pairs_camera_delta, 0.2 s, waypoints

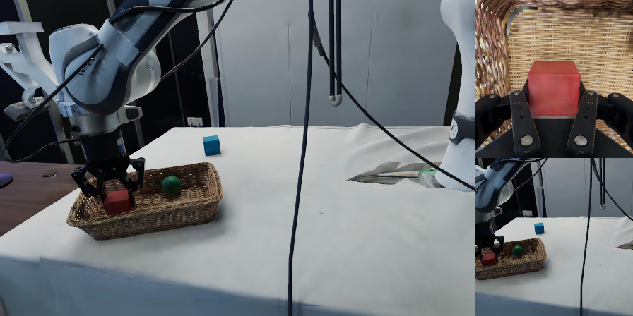R -249 99 651, 9 92 38, 98 -16 14, 50. Camera 350, -9 -92 -38

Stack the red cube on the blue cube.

position x=-1 y=-10 z=-4 grip=-40
